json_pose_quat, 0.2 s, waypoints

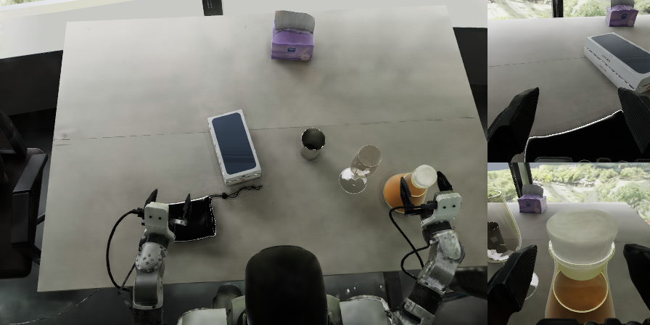R 292 -351 135, 99 9 -7, 9 -100 -2, 81. L 301 218 102, 94 -23 -25, -23 -97 2, 74. Camera -3 59 1077, 36 -1 -93, -6 -100 -1
{"right": {"position": [0.292, -0.351, 0.135], "rotation": [0.036, -0.733, -0.025, -0.679], "gripper": 0.081}, "left": {"position": [0.301, 0.218, 0.102], "rotation": [0.078, 0.786, -0.084, 0.608], "gripper": 0.074}}

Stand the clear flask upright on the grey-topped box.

{"right": {"position": [0.302, -0.348, 0.130], "rotation": [0.033, -0.736, -0.026, -0.676], "gripper": 0.040}, "left": {"rotation": [0.079, 0.785, -0.085, 0.608], "gripper": 0.075}}
